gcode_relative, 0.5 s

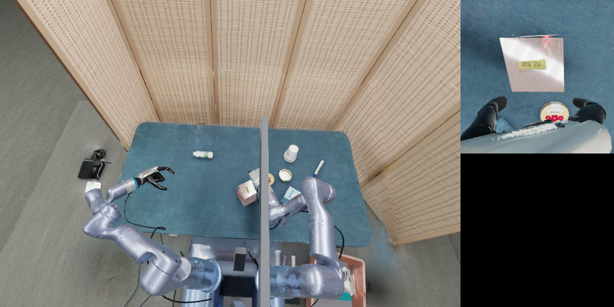R 426 -75 130, 0 0 -100, 90 43 0, 89, tips -2 80 135, -9 153 141, -21 78 98, -34 85 78, -49 82 68. L 382 356 194, -18 -94 -29, 96 -10 -26, 90, tips -11 74 138, -1 151 141, 12 80 93, 28 85 80, 45 83 72. Camera -24 42 1208, 50 2 -87, 7 -100 2

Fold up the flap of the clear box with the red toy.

T1 G91 G1 X-16.6 Y27.5 Z10.8 A-0.3 B-0.2 C3.6 S96.1
T2 G91 G1 X0.0 Y0.0 Z0.0 A0.0 B0.0 C0.0 S95.8
